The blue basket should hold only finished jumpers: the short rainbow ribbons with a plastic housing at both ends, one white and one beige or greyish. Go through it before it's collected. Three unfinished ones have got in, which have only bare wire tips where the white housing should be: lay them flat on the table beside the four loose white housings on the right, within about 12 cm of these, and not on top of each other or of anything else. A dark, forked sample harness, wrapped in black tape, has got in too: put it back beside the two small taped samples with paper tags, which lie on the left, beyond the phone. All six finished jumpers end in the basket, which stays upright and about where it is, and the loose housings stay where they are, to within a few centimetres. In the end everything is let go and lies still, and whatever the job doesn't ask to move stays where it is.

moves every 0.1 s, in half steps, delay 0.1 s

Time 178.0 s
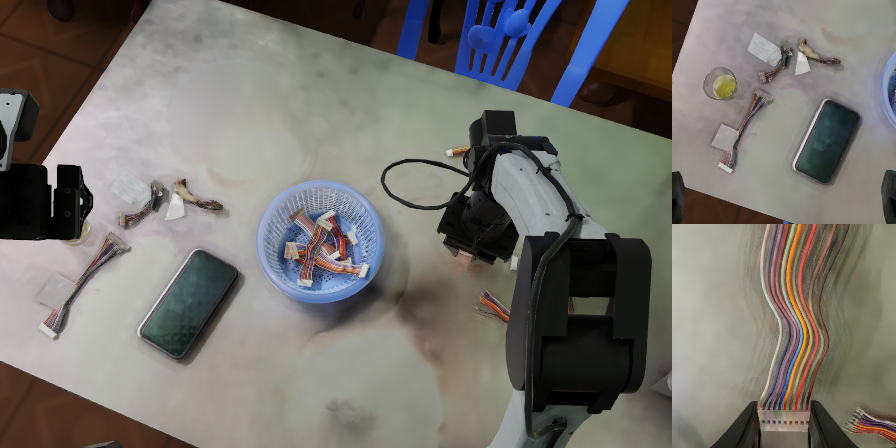C565 R548715331493600499590506457026 L428643320504588547600498495098

R510542478489498498500
R510538478489498498500
R508536480489498498500
R509536482489498498500
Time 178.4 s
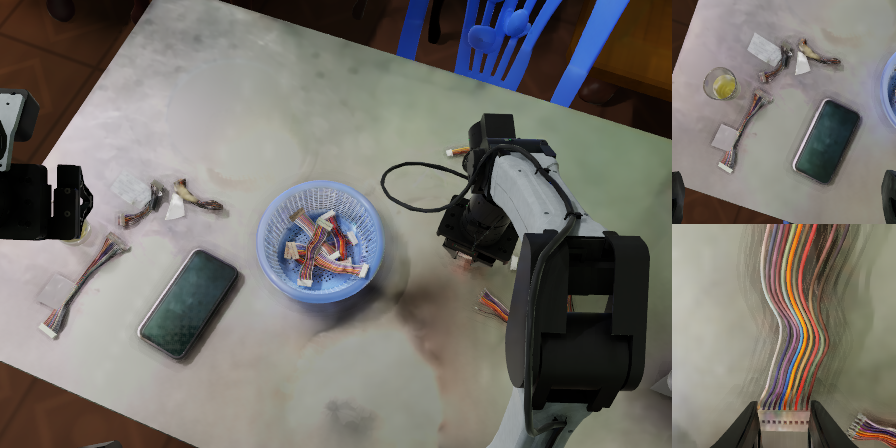C565 R548716331493600498590506458026 L428643320504588547600498495098

R509536482489498498500
R509530484491500498515
R506518489496500499515
R505510493496500499509
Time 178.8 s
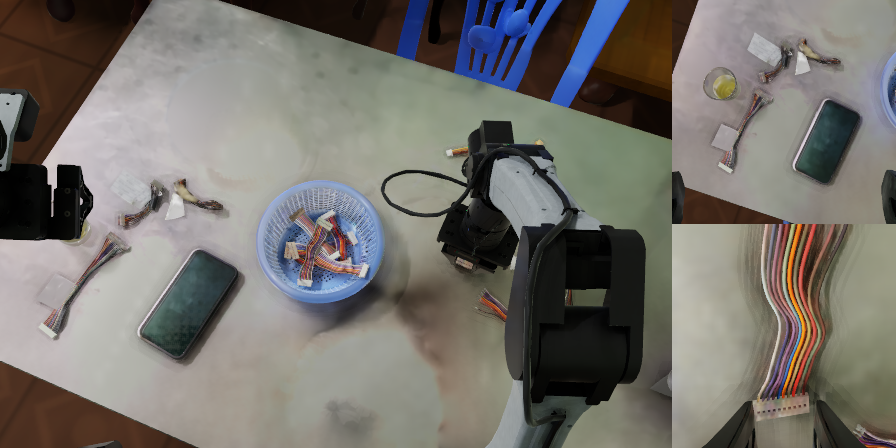C565 R549720329494600495591504458035 L428643320504588547600498495098

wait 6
R499498504
R499498504
R499498504
R499498504
hold
hold
